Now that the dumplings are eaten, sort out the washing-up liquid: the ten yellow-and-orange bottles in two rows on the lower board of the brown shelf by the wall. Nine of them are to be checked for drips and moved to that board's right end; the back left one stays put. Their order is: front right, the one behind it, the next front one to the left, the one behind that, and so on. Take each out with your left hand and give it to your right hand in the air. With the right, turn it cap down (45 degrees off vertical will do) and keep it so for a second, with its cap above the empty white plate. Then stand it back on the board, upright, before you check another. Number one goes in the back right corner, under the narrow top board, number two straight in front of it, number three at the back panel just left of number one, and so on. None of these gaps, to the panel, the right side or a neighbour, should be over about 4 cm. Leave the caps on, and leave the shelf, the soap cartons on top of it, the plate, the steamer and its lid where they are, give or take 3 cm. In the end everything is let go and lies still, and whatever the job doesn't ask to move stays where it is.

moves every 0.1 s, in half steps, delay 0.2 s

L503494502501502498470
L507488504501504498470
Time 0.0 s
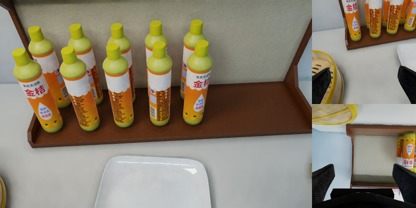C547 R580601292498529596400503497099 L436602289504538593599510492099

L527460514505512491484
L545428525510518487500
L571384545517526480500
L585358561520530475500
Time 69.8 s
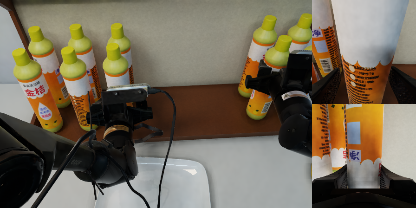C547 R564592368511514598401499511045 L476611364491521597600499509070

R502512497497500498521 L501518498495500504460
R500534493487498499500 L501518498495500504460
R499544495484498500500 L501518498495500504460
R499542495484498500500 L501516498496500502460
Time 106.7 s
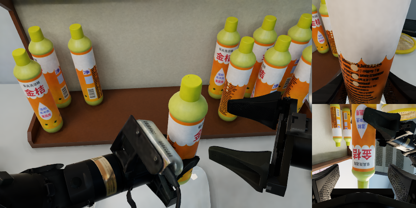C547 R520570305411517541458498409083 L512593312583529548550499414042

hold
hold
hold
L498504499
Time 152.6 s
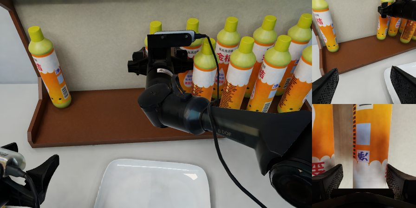C547 R501594383501519598400503501071 L447594312529536589595500469076

R492468406
R493470416
R495476443
R496480465
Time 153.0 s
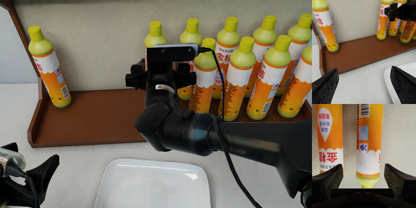C547 R500591368501518598400502501071 L447594312529536589595500469076

R495484481
R496486488
R497486493
R497486493
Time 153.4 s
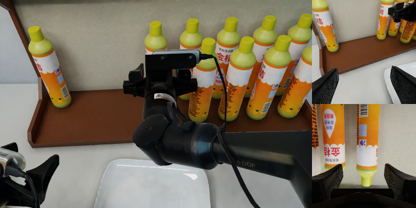C547 R500590364501518598400502501071 L447594312529536589595500469076

R497486493
R497488493
R496490495
R495494497
R497496498
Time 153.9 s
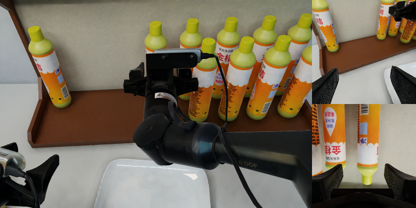C547 R500588364501517599400502501071 L447594312529536589595500469076

hold
hold
hold
hold
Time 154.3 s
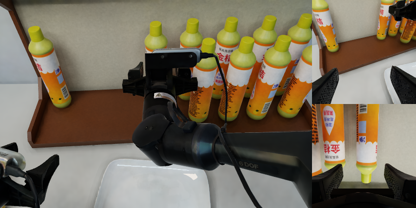C547 R500588364500517599400502500071 L447594312529536589595500469076

hold
hold
hold
hold
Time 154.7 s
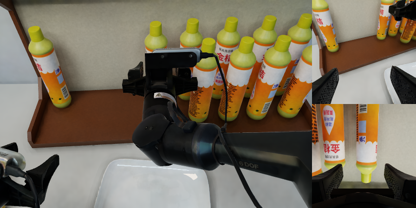C547 R500588364500517599400502500071 L447594312529536589595500469076

hold
hold
hold
hold
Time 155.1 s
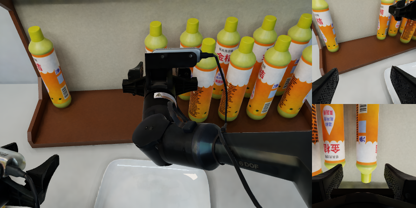C547 R500588364500517599400502500071 L447594312529536589595500469076

hold
hold
hold
hold
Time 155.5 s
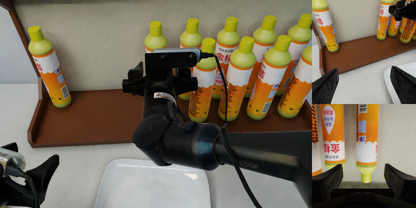C547 R500588364500517599400502500071 L447594312529536589595500469076

done
